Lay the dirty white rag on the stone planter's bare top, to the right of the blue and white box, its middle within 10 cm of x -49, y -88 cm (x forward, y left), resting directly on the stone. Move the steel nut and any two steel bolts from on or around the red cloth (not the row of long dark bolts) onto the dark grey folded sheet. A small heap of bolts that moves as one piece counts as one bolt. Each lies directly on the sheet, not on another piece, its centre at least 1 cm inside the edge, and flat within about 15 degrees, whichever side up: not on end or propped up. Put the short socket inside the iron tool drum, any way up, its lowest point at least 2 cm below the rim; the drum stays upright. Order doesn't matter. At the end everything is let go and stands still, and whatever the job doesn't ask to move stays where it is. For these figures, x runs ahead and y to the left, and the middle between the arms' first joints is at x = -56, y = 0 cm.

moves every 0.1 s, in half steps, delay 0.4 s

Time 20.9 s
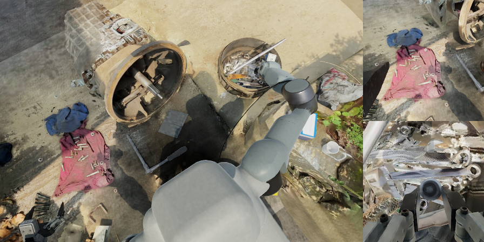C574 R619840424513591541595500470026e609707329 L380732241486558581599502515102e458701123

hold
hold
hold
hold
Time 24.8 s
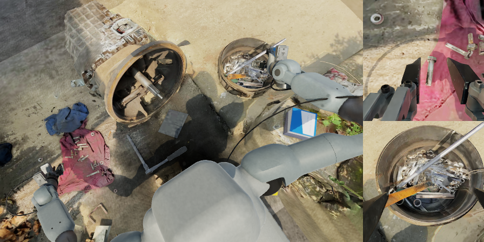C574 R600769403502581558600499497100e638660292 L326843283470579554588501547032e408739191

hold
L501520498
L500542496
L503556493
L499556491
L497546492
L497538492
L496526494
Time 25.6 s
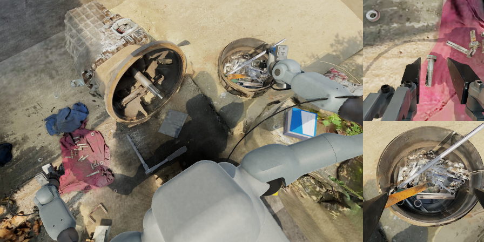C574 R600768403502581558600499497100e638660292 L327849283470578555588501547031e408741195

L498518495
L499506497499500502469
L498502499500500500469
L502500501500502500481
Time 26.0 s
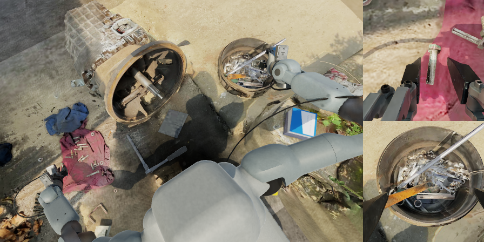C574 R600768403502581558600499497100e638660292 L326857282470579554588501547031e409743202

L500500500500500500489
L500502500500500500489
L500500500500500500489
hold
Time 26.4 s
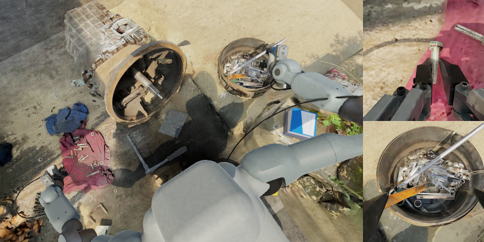C574 R600768403502581558600499497100e638660292 L326858282470579554588501547013e409743204

hold
hold
hold
hold
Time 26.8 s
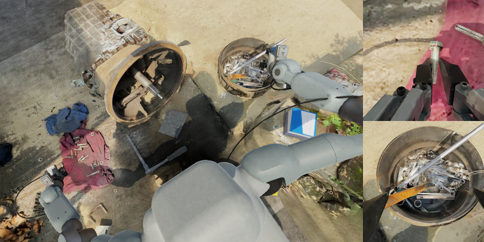C574 R600768403502581558600499497100e638660292 L326858282470579554588501547013e409742201

L502478501
L506456502
L531424515
L558406528
L601432544504508500490
L627466553504510500490
L641492547502508496490
L637494546503506497490
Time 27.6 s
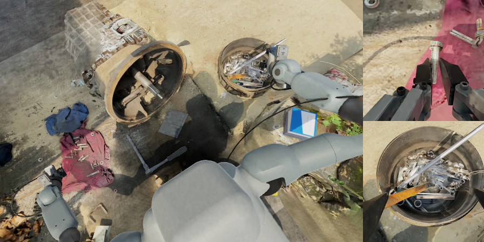C574 R600768403502581558600499497100e638660292 L331846281469580552587502549013e410741190

L632494546503506499490
L634498542502506496490
L634496542503504497490
L633496540503504497490
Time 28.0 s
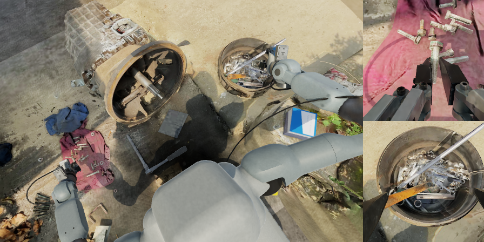C574 R600768403502581558600499497100e638660292 L355842290472579554589501545013e416743179

L637498541502506496490
L631498544501506498490
L631496545
L632498546502504496490
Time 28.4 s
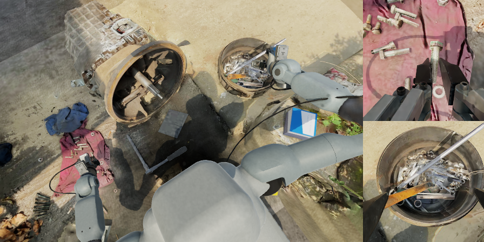C574 R600768403502581558600499497100e638660292 L381842298474579555590500543013e425749177

L631498550502506496490e532524526
L626500552501506498490e529524534
L623498558503518499490
L626496561504528500490
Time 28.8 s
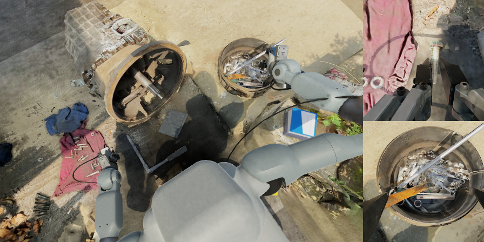C574 R600768403502581558600499497100e638660292 L407842306476579556591499540013e434755179

L618498560506536502490
L621502563504542500490
L612504564504544502490e464498565
L608502569506544502490e466496577
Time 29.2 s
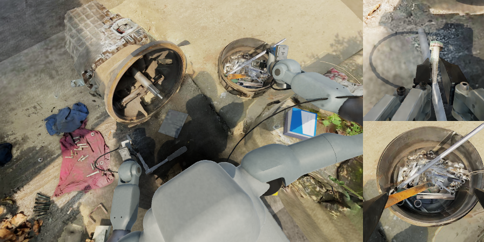C574 R600768403502581558600499497100e638660292 L432842316483579559595498530013e438759186

L609504571506544502490
L609504571505542504490
L606508574505542504490
L605512571504542502490
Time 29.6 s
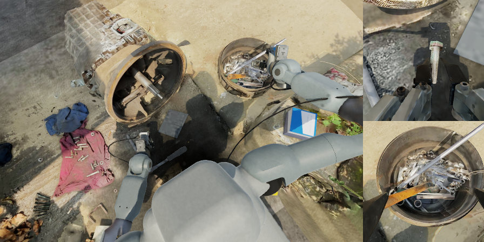C574 R600768403502581558600499497100e638660292 L457843330503577564600498498013e435759198

L583538560500534504490
L567562552498528506490
L538574529493516506490
L507572514491504505490
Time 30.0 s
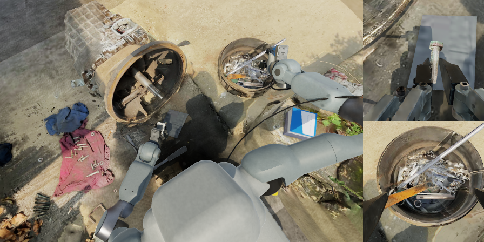C574 R600768403502581558600499497100e638660292 L481844344522574563595499468013e435759216

L496558505494498504490
L498544504496498505490
L499528502e507492525
L498518504e498492521
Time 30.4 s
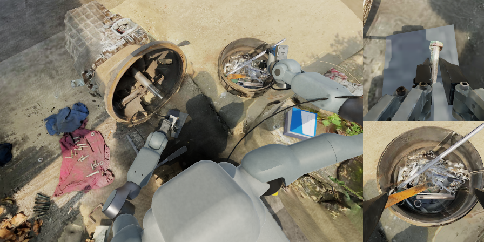C574 R600768403502581558600499497100e638660292 L491855352528577558590501456013e440758232

L494508504499502502517
L497504503498500499517
L501500503500500500514
L500500500500500500505
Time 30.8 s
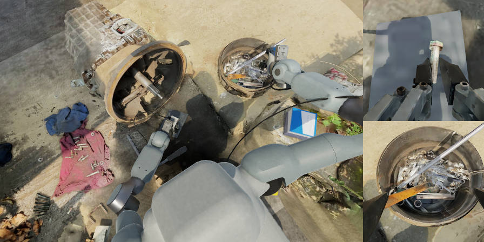C574 R600768403502581558600499497100e638660292 L491862352526578557590501456013e443758236

hold
hold
hold
hold
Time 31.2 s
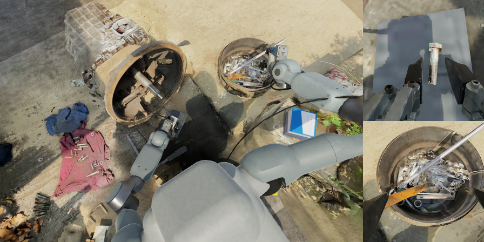C574 R600768403502581558600499497100e638660292 L491862352526579556590501456028e442757237

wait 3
L496476498503500499500
L493454495505500498500
L476424484509496495500
L464404472511494494500
L441420458508476497500
L427444450503460497500
L418472436500454496500
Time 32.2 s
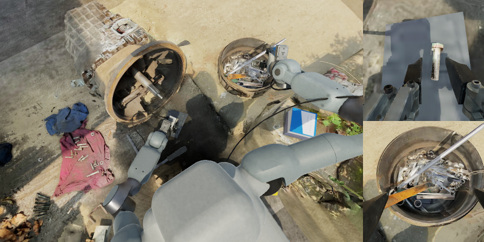C574 R600768403502581558600499497100e638660292 L488854350527577558590501457028e437757230

L403486432499452497500
L398492432499452497500
L400496433499452497500
L395496439499452497500
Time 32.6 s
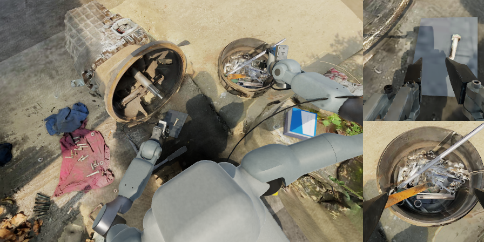C574 R600768403502581558600499497100e638660292 L471843340512575565598501481028e432758212

L394496441499452497500e518500445
L390496446498452499500
L389498450498452499500
L383498454498454499500
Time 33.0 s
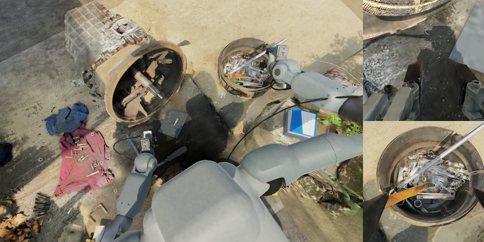C574 R600768403502581558600499497100e638660292 L450843326490576564599500516028e435759195

L378498454499456497500
L372498460499458497500
L369502461498458499500
L367502466498460499500
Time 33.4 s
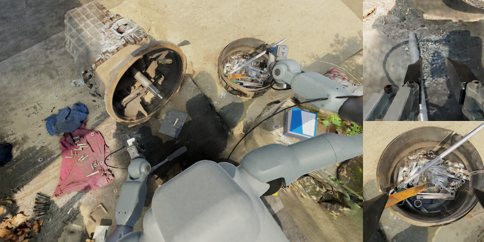C574 R600768403502581558600499497100e638660292 L426843315469577556588500548028e439759188

L367502471499462497500
L361500475498460499500
L361502475498460499500
L364504478499460497500
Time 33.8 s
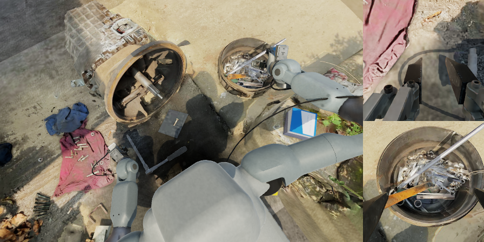C574 R600768403502581558600499497100e638660292 L401843307456578544570500571028e440760188

L361504475496458498500
L365504476496458498500
L367504477499460497500
L370506474499460497500
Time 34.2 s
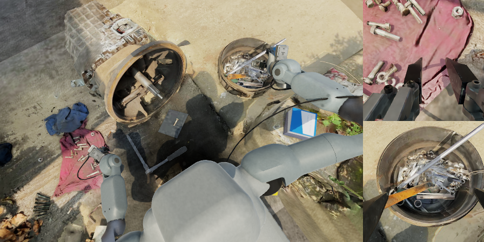C574 R600768403502581558600499497100e638660292 L374843302447580530548499588028e438760197

L374506474497462497500
L408506481497470497500
L433504483498478499500
L472510490498490499500
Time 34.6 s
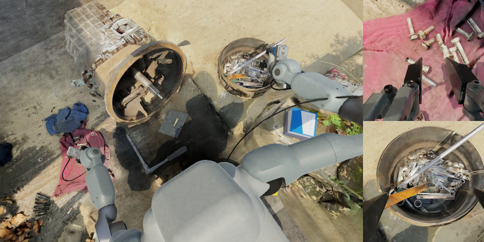C574 R600768403502581558600499497100e638660292 L347843298442580513522500598028e433759211

L493506495
L501504498
hold
hold
